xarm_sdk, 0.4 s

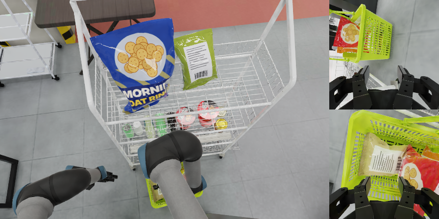R 284 -22 268, -2 -2 -100, 33 -94 1, 50. L 374 301 200, -20 -82 -53, -15 56 -81, 50. Camera 152 1 1651, 42 -7 -91, -15 -99 1
right.set_servo_cartesian([284.3, -21.8, 267.7, 179.4, 1.3, 19.2])
right.set_gripper_position(501)
left.set_servo_cartesian([374.3, 300.6, 199.9, -123.1, -13.5, 175.3])
left.set_gripper_position(502)

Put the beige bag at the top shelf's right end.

right.set_servo_cartesian([286.8, -29.4, 275.3, 180.1, 0.3, 5.4])
right.set_gripper_position(500)
left.set_servo_cartesian([374.3, 300.6, 200.0, -123.1, -13.6, 175.4])
left.set_gripper_position(500)
